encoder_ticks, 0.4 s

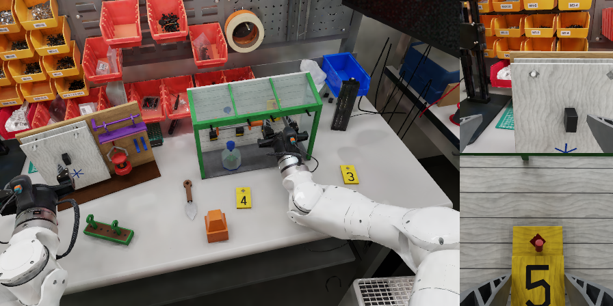R joints -14 -52 -19 -76 75 -40 -39, 725 -164 142, 97 12 22, 12 -99 0, 41. L joints 106 -43 -114 -132 -65 32 42, 505 438 211, 93 33 -16, 33 -94 0, 82. Camera -8 10 774, 69 -3 -73, -8 -100 -3
1892,1461,1831,1187,2897,1594,1600,41,3257,1564,754,550,1305,2417,2526,82

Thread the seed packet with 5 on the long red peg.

1884,1462,1838,1187,2891,1594,1603,0,3257,1564,754,550,1305,2417,2526,83
